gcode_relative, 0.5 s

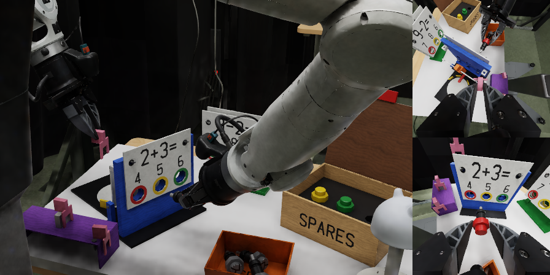R 324 -171 112, 34 68 -65, 92 -39 7, 33. L 333 35 215, 4 -46 -89, -100 -9 0, 9. Camera -434 -465 611, 86 30 -42, 33 -94 0

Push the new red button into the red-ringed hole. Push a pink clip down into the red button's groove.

T1 G91 G1 X-8.3 Y56.7 Z-12.6 A9.9 B-1.3 C-3.7 S0.0
T2 G91 G1 X11.4 Y-21.0 Z5.8 A-0.1 B-0.2 C-15.1 S0.0
